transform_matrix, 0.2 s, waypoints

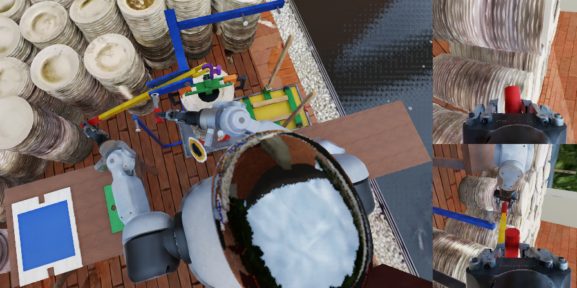R 396 173 658, 45 81 -38, 0 42 91, 24. L 521 503 484, 81 48 -34, 18 35 92, 38. Camera 50 58 1474, 22 -6 -97, -28 -96 0
right matrix: -0.892 0.003 0.453 0.396 0.411 0.422 0.808 0.173 -0.189 0.907 -0.378 0.658; gripper: 0.024
left matrix: -0.559 0.177 0.810 0.521 0.805 0.348 0.480 0.503 -0.197 0.921 -0.337 0.484; gripper: 0.038

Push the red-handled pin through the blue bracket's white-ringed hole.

right matrix: -0.891 0.013 0.453 0.403 0.415 0.424 0.805 0.171 -0.181 0.906 -0.383 0.657; gripper: 0.000
left matrix: -0.551 0.228 0.803 0.514 0.810 0.377 0.449 0.488 -0.200 0.898 -0.392 0.459; gripper: 0.033
